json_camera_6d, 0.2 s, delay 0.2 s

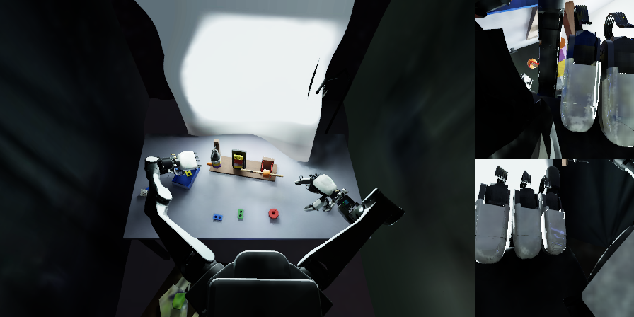R 288 161 1172, -93 32 19, 28 93 -23, 94, tips 37 138 74, 41 13 82, 22 79 11, 36 77 -2, 48 77 -19. L -261 61 1379, 4 57 82, 91 -37 21, 30, tips 20 -100 81, 20 -45 82, 16 -73 18, 32 -72 8, 49 -71 -4. Camera 1248, 0 -51 -86
{"right": {"position": [0.288, 0.161, 1.172], "rotation": [0.255, 0.162, 0.953, 0.278, 0.932, -0.232], "gripper": 0.094, "thumb": [0.037, 0.138, 0.074], "index": [0.041, 0.013, 0.082], "middle": [0.022, 0.079, 0.011], "ring": [0.036, 0.077, -0.002], "little": [0.048, 0.077, -0.019]}, "left": {"position": [-0.261, 0.061, 1.379], "rotation": [-0.422, -0.734, 0.532, 0.906, -0.365, 0.215], "gripper": 0.030, "thumb": [0.020, -0.100, 0.081], "index": [0.020, -0.045, 0.082], "middle": [0.016, -0.073, 0.018], "ring": [0.032, -0.072, 0.008], "little": [0.049, -0.071, -0.004]}}

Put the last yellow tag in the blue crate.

{"right": {"position": [0.288, 0.161, 1.172], "rotation": [0.255, 0.162, 0.953, 0.278, 0.932, -0.232], "gripper": 0.094, "thumb": [0.037, 0.138, 0.074], "index": [0.041, 0.013, 0.082], "middle": [0.022, 0.079, 0.011], "ring": [0.036, 0.077, -0.002], "little": [0.048, 0.077, -0.019]}, "left": {"position": [-0.258, 0.040, 1.346], "rotation": [-0.417, -0.740, 0.528, 0.908, -0.366, 0.205], "gripper": 0.036, "thumb": [0.020, -0.100, 0.081], "index": [0.021, -0.045, 0.082], "middle": [0.016, -0.073, 0.018], "ring": [0.032, -0.072, 0.008], "little": [0.049, -0.071, -0.004]}}
